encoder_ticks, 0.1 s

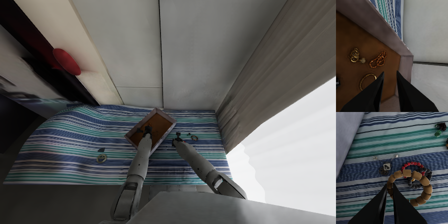R joints -11 -7 40 57 -59 -32 -41, 494 -37 54, 28 -3 -96, -12 -99 0, 13. L joints 5 3 -4 -60 80 -8 -13, 633 259 136, 80 16 -58, 60 -22 76, 29. Torso joints -194. Base. Camera 159 58 1052, 59 0 -81, 0 -100 0
1922,1973,2503,2701,1376,1688,1580,13,2102,2087,2006,1366,2960,1962,1904,29,-194,0,0,2048

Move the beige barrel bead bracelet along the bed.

1927,1973,2492,2711,1382,1678,1577,6,2088,2099,1987,1329,2973,1961,1883,31,-194,0,0,2048
